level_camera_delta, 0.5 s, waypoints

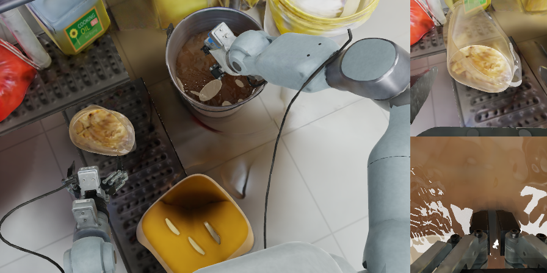R 28 1304 540, -25 93 26, 72 0 69, 8. L -260 1192 264, -12 55 83, 99 1 14, 101. Camera 1437, 0 97 26, 100 0 0

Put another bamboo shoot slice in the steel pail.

R494559509499502499492
